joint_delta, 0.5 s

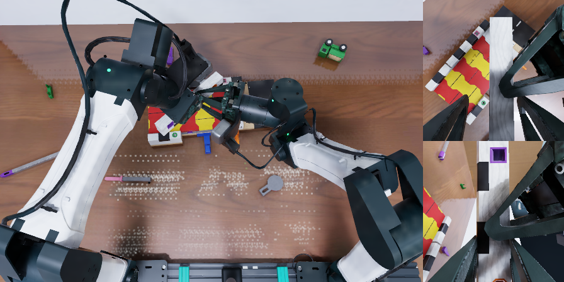R joints 26 106 53 52 -50 -89, 371 67 221, 26 97 -2, 4 1 100, 33. L joints -18 95 91 -59 15 23, 365 94 229, 35 -36 -87, -70 -72 1, 56. Camera 54 30 794, 35 2 -93, 0 -100 -2

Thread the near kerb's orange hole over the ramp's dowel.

R500500500500500500467 L493498485501501502499
